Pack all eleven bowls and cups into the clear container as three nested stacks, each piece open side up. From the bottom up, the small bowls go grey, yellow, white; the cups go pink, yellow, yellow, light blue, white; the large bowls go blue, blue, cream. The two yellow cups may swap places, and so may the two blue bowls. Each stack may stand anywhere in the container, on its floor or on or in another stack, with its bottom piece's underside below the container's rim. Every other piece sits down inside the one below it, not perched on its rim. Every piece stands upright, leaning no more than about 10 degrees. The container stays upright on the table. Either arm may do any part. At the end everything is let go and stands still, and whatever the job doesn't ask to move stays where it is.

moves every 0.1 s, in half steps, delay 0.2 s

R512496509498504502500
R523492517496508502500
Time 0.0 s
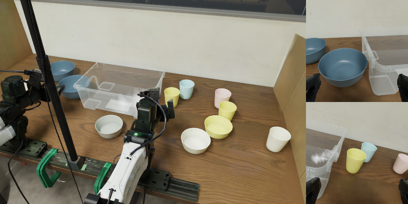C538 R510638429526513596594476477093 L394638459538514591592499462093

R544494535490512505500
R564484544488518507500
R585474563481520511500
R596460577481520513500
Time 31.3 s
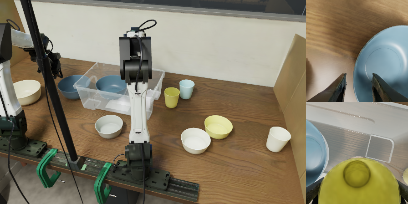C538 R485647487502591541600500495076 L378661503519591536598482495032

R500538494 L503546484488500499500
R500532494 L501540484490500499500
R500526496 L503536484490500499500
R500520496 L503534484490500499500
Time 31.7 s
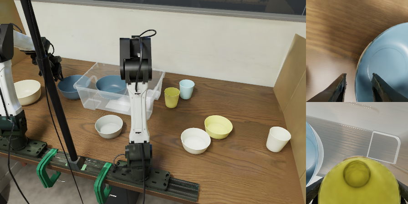C538 R486654486502591542600500494076 L378663503519592535598482495032

R500514498 L501534484490500499500
R500512496 L503534484490500499500
R500512496 L503534484490500499500
R500512496 L501534484490500499500
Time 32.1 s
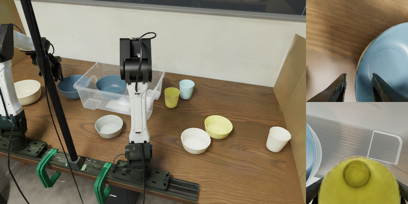C538 R486655486502591542600500494076 L378663503519592535598482495033

R500510496 L501534484490500499500
R500510496 L503534484490500499500
R500510498 L503534484490500499500
R500508498 L501534484490500499500
R500506500 L503534484490500499500
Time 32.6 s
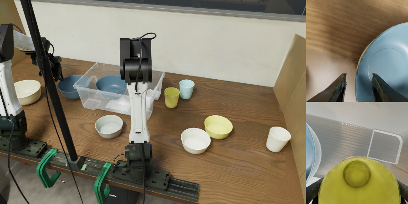C538 R486655486502591542600500494076 L378663503519592535598482495033

R500506498 L501534484490500499500
R500506500 L501534484490500499500
R500506500 L503534484490500499500
R500506500 L503534484490500499500
R500506500 L501534484490500499500
R500506500 L501534484490500499500
R500506500 L503534484490500499500
R500506500 L503534484490500499500
R500506500 L503534484490500499500
R500506500 L501534484490500499500
R500506500 L501534484490500499500
R500506500 L503528488492500500500
R500506500 L503522490494500500500
R500506500 L502520492494500500500
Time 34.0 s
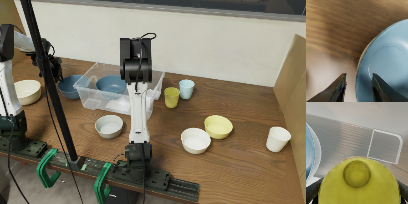C538 R486655486502591542600500494076 L378665503519592534598482496033

R498502500 L503522490494500500500
L503520490494500500500
L503522490492500500500
L503520490494500500500
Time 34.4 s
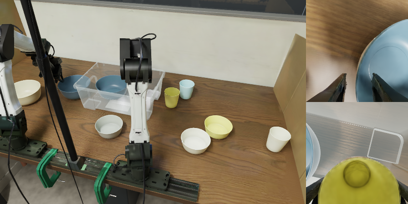C538 R486656486502591541600500494076 L378665503519592534598482496033

L503530488494500500500
L503538486494500500500
L503536484492500500500
L503530484492500500500
L502514492492500500500
L502504496494500500500
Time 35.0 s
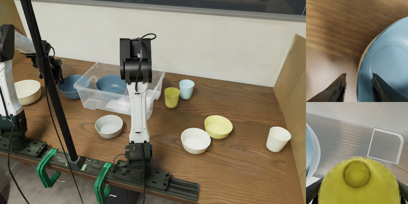C538 R486656486502591541600500494076 L378667502519592534598482496033

L502502496
hold
L502500504
L502500504
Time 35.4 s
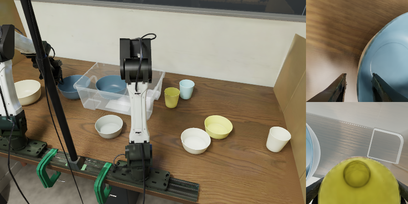C538 R486656486502591541600500494076 L378668501519593532598481496033

L502500504
L502500504
L502500504
L502500504
L502500504
L502500504
L502500506
L502500506
L502502506
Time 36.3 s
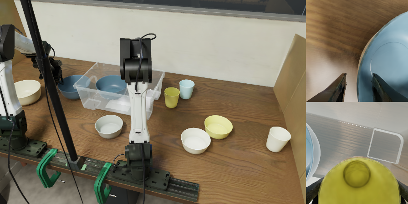C538 R486656486502591541600500494076 L378667501519593532598481496033

L502502504
L502502504
L502502504
L502502504
L502502504
L502502504
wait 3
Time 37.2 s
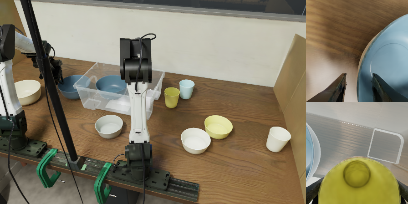C538 R485656486502591541600500494076 L378667502519593532598481496033

hold
R502472508506500500518 L502500500500500500467
R499446518514500501518 L502500500500500500467
R499432514514500501513 L502500498500500500490
R500426504512500501500 L500500500
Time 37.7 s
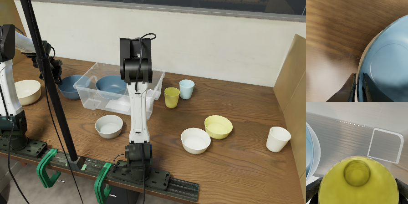C538 R485655486502591542600500494092 L378667502519593532598481496003

R503396488512496501500 L501478510506500500500
R505362482514490501500 L501454522514500501500
R537340480520470501500 L495442524514498501498
R571336478526450503500 L487434519512496501498
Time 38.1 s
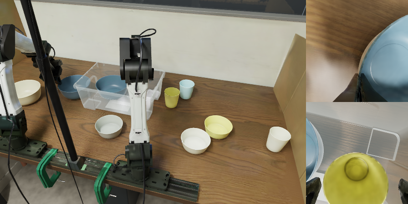C538 R486648483502592539600500495093 L378667502519593532598481496003

R608384472522436503500 L471402514510486501498
R626428473520426503500 L457370518512476501498
R618486474518420505500 L463332522514464501498
R611522480520414507500 L475314521514456501498
